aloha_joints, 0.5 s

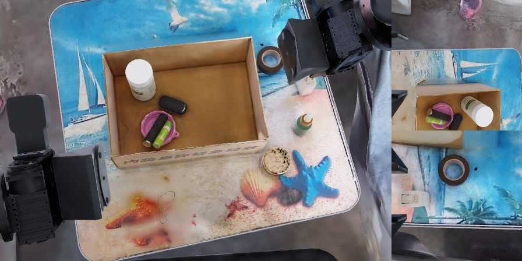R joints -39 -25 28 -57 -84 81 -46, 487 -256 90, 7 2 -100, 1 -100 -2, 51. L joints -7 51 -26 -123 111 50 73, 370 207 185, 42 -3 -91, -7 -100 1, 64. Camera 164 36 985, 27 -6 -96, -20 -98 0
[-0.124, 0.891, -0.462, -2.143, 1.945, 0.881, 1.278, 0.61, -0.680, -0.431, 0.493, -0.992, -1.466, 1.408, -0.800, 0.49]

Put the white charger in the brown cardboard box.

[0.100, 1.079, -0.359, -2.288, 1.896, 0.767, 1.150, 0.62, -0.698, -0.456, 0.558, -0.989, -1.514, 1.382, -0.806, 0.47]
